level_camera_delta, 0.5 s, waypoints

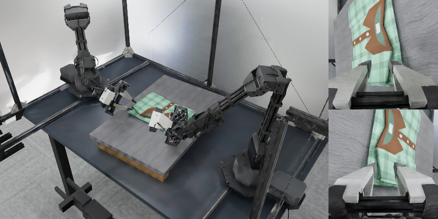R 19 846 982, -29 55 78, 27 -74 62, 27. L -142 845 1106, 84 55 -1, -49 74 -47, 28. Camera 989, 0 62 79, 100 0 0

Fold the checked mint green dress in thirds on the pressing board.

R576458483440516511501 L464458570470480552499
